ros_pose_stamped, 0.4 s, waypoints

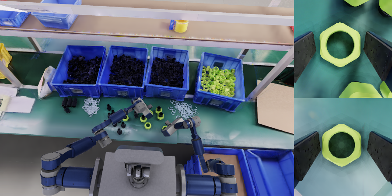R 429 -163 29, 30 29 -91, 70 -72 0, 60. L 553 -35 26, 23 -34 -91, -83 -56 0, 61. Camera -110 -19 1246, 55 1 -84, 5 -100 3
right_pose: {position: {x: 0.4287, y: -0.1632, z: 0.0288}, orientation: {x: -0.906, y: -0.367, z: -0.198, w: 0.079}}
right_gripper: {position: 0.0600}
left_pose: {position: {x: 0.5530, y: -0.0352, z: 0.0257}, orientation: {x: 0.863, y: -0.460, z: 0.185, w: 0.096}}
left_gripper: {position: 0.0611}

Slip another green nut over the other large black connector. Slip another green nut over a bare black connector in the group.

right_pose: {position: {x: 0.4279, y: -0.1633, z: 0.0242}, orientation: {x: -0.906, y: -0.367, z: -0.197, w: 0.079}}
right_gripper: {position: 0.0447}
left_pose: {position: {x: 0.5528, y: -0.0350, z: 0.0219}, orientation: {x: 0.863, y: -0.461, z: 0.184, w: 0.096}}
left_gripper: {position: 0.0459}
